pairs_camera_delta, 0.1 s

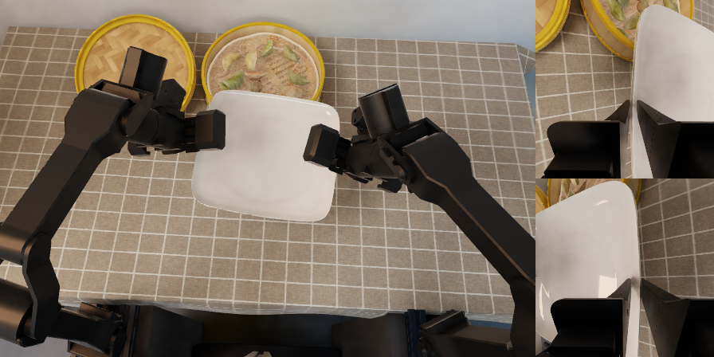R 120 -31 743, -39 -2 92, 88 30 38, 8. L -124 -66 748, 44 9 89, 90 -4 -44, 6. Camera 801, 1 -38 -93

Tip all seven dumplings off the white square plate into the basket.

R: position x=+0 y=+13 z=+0 rotation rx=+0.3 ry=+0.0 rz=+0.4 grip=-8 | L: position x=+1 y=+15 z=+3 rotation rx=-0.5 ry=+0.2 rz=+0.1 grip=-6
